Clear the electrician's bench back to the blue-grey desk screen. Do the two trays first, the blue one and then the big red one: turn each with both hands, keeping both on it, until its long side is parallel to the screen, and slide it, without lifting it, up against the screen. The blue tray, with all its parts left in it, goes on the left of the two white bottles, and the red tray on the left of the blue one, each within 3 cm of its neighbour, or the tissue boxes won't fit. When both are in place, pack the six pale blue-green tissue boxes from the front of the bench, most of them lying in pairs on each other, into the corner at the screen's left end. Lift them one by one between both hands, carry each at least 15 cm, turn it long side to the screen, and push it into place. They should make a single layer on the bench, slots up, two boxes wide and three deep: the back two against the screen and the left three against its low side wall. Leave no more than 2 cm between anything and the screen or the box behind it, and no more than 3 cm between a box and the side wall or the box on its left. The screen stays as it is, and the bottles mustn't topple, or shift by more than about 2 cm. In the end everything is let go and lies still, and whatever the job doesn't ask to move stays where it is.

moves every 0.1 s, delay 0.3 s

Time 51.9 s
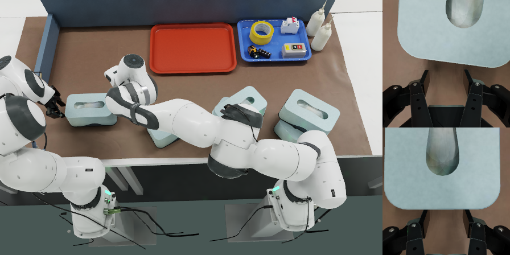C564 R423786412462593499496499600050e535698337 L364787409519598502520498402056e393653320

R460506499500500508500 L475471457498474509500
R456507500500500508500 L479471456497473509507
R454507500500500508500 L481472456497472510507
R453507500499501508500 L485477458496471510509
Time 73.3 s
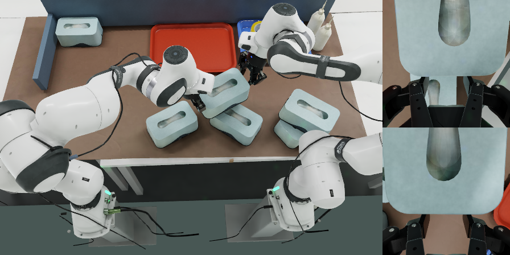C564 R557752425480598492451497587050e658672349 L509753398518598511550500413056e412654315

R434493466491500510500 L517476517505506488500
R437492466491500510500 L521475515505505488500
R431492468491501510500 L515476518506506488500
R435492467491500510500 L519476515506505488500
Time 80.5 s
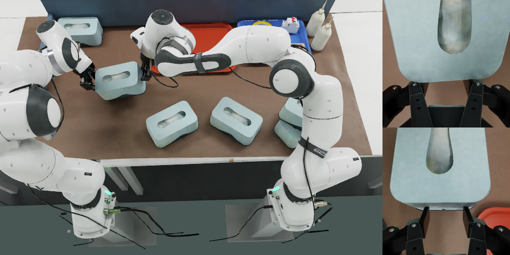C564 R453764441468595503494494600050e580683386 L401776436520598499505498400056e399653333

R475550478493502502500 L529506496502504493500
R478553478493502501500 L525508496502504494500
R481554477493502500500 L522508496502503495500
R482552476494502499500 L521508496502503495500
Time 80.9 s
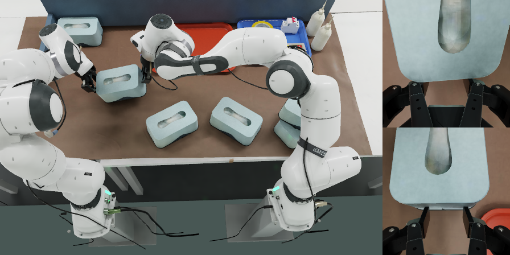C564 R453769441468595503494495600050e578685386 L401781436521598498504497400056e399654336

R484551476494502499500 L519509496502502495500
R485549475494501498500 L517509497502502495500
R486548475494502498500 L516510496502501496500
R487548475494502498500 L514511496502501496500
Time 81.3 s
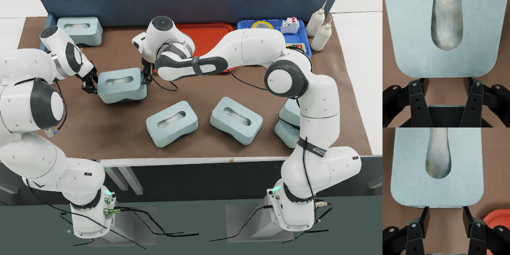C564 R453773442468595503495496600050e578686387 L401783436521598499503498400056e399654337

R487546475495502498500 L514510496501501496500
R488546475495502498500 L513510497501501496500
R489546475495502498500 L511510497501501496500
R489545475494502498500 L511509497502501496500
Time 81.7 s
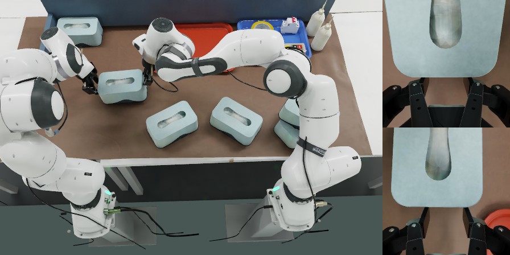C564 R453775442469595502495496600050e577687388 L401784436521598499503498400056e400654338

R489544475494502498500 L512508497502501496500
R488543475494502498500 L512507497502501497500
R488542475494502498500 L512506497502501497500
R488541475494502498500 L512505497501501497500
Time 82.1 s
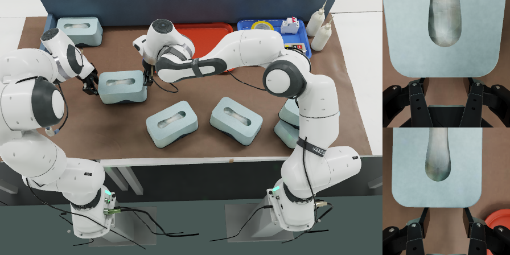C564 R454776442469595503495495600050e577688388 L401785436521598499503498400056e400654339

R488541475494502498500 L512505497501501497500
R488538475495502498500 L512505497501501496500
R488533476495501499500 L512504497501501497500
R488532477495501499500 L513504497501501497500
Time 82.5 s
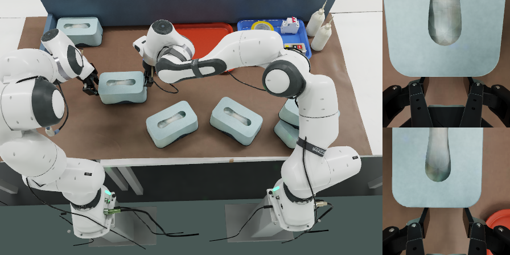C564 R454778442470595502495496600050e577688388 L401786436521598499503499400056e400654339

R488532477495501499500 L513504497501501497500
R488532477495501499500 L513504497501501497500
R491532477495501499500 L504503497501496498500
R495531477495501499500 L494502496501491499500
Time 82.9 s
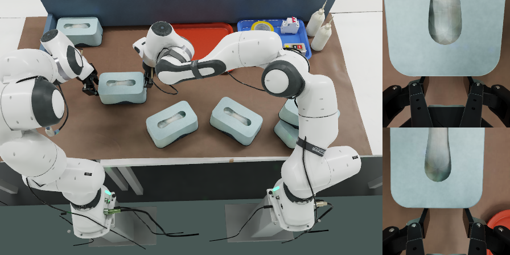C564 R454779442470595503495496600050e577689388 L400786436521598500503499400056e400654339

R496533477495501499500 L481499493500483501500
R497535476494501499500 L470494490500477503500
R496539475494501498500 L468487480500474505500
R494543475494502497500 L469480470500473506500
R492544475494502497500 L482474460500472506505
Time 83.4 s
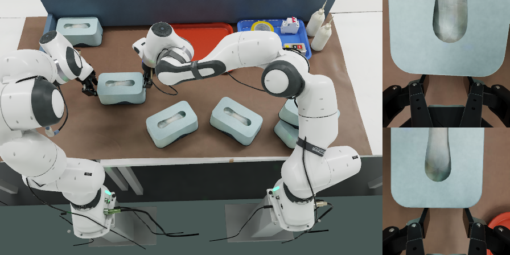C564 R453779441469595503495495600050e576689388 L398787436521598501511499401056e399654338

R491545476495502497500 L494471454501472506505
R494541480496501497500 L507471451500472506507
R496538483496501497500 L515473450499472506500
R500534485496501496500 L520478452498472506505
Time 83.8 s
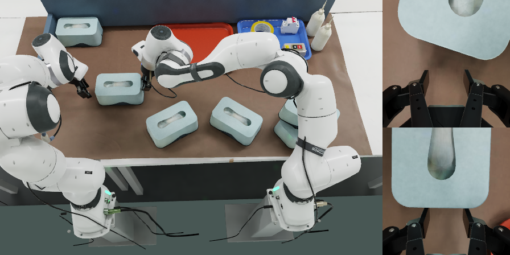C564 R451781439468595502495497600050e576690389 L390784431514599503537497407058e399653331

R502531486496502496500 L522483455498472506500
R509528486496502496500 L523489461497472506505
R516525487496502496500 L524493465497472506500
R525522487496502496500 L524497472497472506500
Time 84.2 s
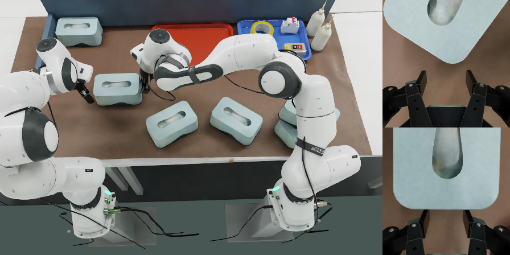C564 R449783437468595502495497600050e575691389 L395777420508600503561498421064e401653315

R533518486496502496500 L524499477497472505500
R538516483496501496500 L525505483498472503505
R540513480496500496500 L526510488499472501505
R534515477496500495500 L527515494500471500507
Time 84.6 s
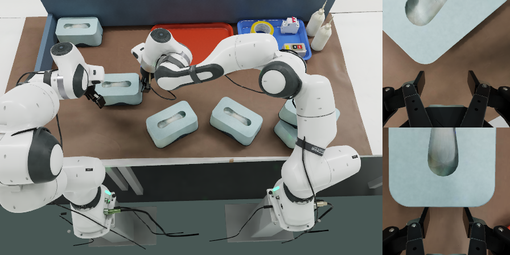C564 R451783439468595502496497600050e576690389 L404776413502600501580499440068e405654307

R528517476496499495500 L527519500501471500500
R520520475495499495500 L527523507501471499505
R515522476495499496500 L527527512500471499500
R513522477495499496500 L523525519500473498505
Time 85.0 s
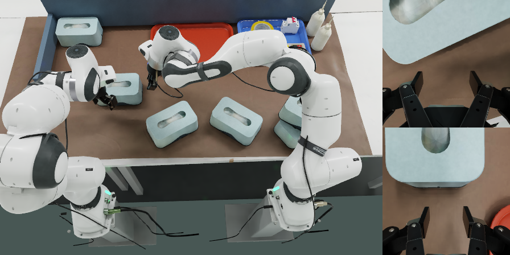C564 R458781441467594503497496600050e581687389 L413778410499600500593501464074e408654307

R512522478495499496500 L520522525499475498500
R512522479495499496500 L514514536500482498500
R512522479495499496500 L509509544500488498500
R511519482495500497500 L503505551501493498500
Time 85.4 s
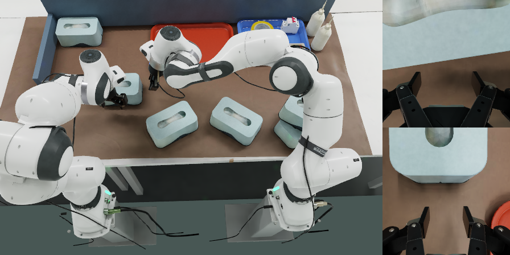C564 R459781440468595503497496600050e582685388 L421785413498600501600502492080e410654315

R508512487496500498500 L499504555501496499500
R504505493497501499500 L498504555501497500500
R500500497 L498504556
R498498499 L499504557502498500500
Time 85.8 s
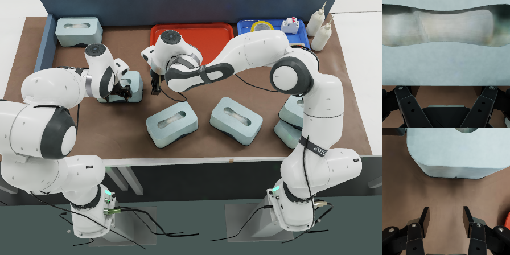C564 R462785436471596500495498600050e582685389 L423786423500600502600500501080e410653326

R498498500 L499503555
L498503555
L497503555502498499500
R500499502 L496503555502498500500
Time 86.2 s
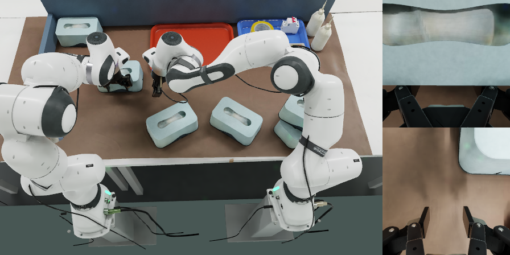C564 R462786434471596499496500600050e583685389 L423787437499600504600501501080e407654338

R500499502 L495503556
R500499502 L494503556502498500500
R500499502 L493503556
L492503555501498500500
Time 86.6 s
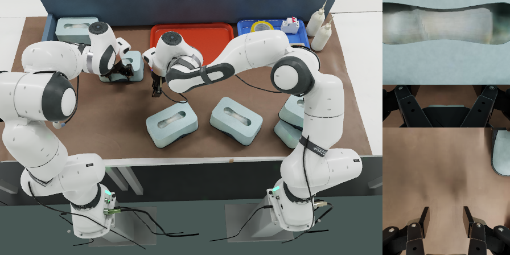C564 R462786434471596498496501600050e583685389 L423787451500600507600500501080e404657350

L492503555
L493502555501497501500
L493502555501497501500
L494502556501498502500
